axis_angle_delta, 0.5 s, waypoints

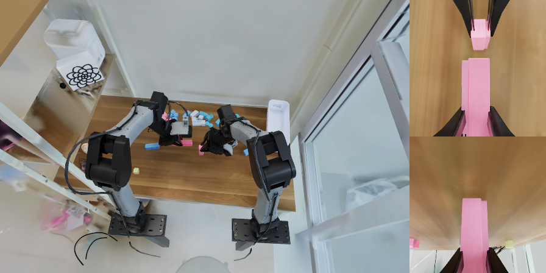R 311 -2 58, -2 65 -76, -100 -2 0, 19. L 314 93 99, 0 -49 -87, -100 -1 1, 19. Camera -138 -39 943, 49 3 -87, 5 -100 -1

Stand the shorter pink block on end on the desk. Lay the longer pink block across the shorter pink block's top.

right position: 0.1 -0.4 -0.2; rotation: -0.79 0.03 -0.62 0.9; gripper: 1.3
left position: 0.3 -0.2 0.4; rotation: -0.82 -0.57 -0.08 1.1; gripper: 1.3
